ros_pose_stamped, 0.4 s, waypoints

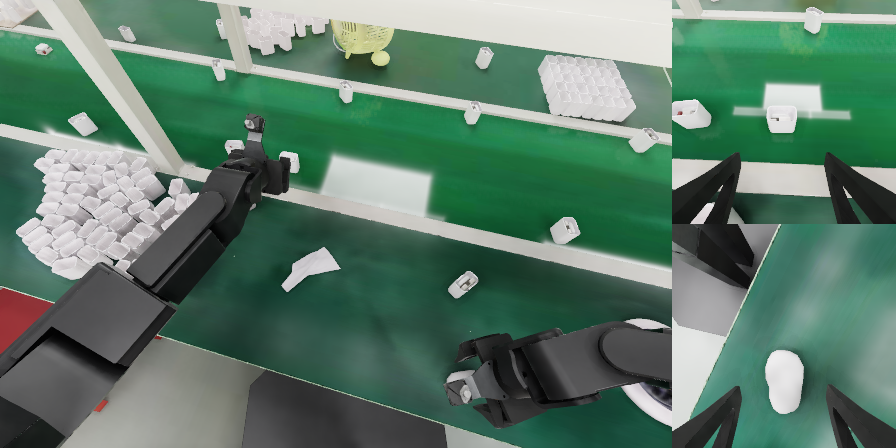R 238 -192 49, -7 24 -97, 97 25 -1, 64. L 641 164 110, 80 -17 -57, -21 -98 0, 66. Base. Camera 218 24 593, 50 1 -87, 1 -100 0
right_pose: {position: {x: 0.2380, y: -0.1919, z: 0.0488}, orientation: {x: -0.606, y: -0.785, z: -0.075, w: 0.105}}
right_gripper: {position: 0.0640}
left_pose: {position: {x: 0.6407, y: 0.1636, z: 0.1095}, orientation: {x: 0.882, y: -0.094, z: 0.459, w: 0.049}}
left_gripper: {position: 0.0659}
base: {forward: 0.0000, left: 0.0000, turn_left: 0.000}

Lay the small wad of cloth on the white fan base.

right_pose: {position: {x: 0.2355, y: -0.1923, z: 0.0203}, orientation: {x: -0.602, y: -0.788, z: -0.076, w: 0.107}}
right_gripper: {position: 0.0659}
left_pose: {position: {x: 0.6407, y: 0.1634, z: 0.1095}, orientation: {x: 0.882, y: -0.094, z: 0.459, w: 0.049}}
left_gripper: {position: 0.0672}
